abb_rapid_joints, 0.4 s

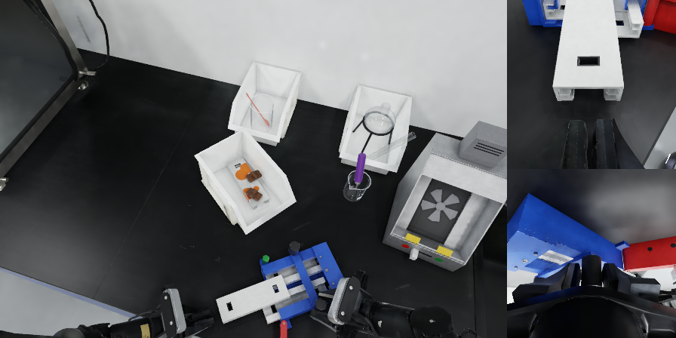R joints 6 109 -60 61 53 -116, 339 -103 66, 9 71 -70, -99 12 0, 22. L joints -12 102 -13 45 -53 -9, 252 119 21, 51 -68 -53, -80 -60 0, 2. Camera 171 -8 790, 51 16 -84, 30 -95 1
T_ROB_R: MoveAbsJ [6.2,108.9,-60.2,60.8,52.9,-115.8], vmax, fine, tool0;
T_ROB_R: g_MoveTo 22.0;
T_ROB_L: MoveAbsJ [-12.2,101.7,-13.1,45.5,-52.5,-8.6], vmax, fine, tool0;
T_ROB_L: g_MoveTo 2.2;

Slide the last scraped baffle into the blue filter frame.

T_ROB_R: g_MoveTo 0.0;
T_ROB_L: MoveAbsJ [-15.6,101.6,-13.1,41.5,-52.1,-8.2], vmax, fine, tool0;
T_ROB_L: g_MoveTo 1.8;
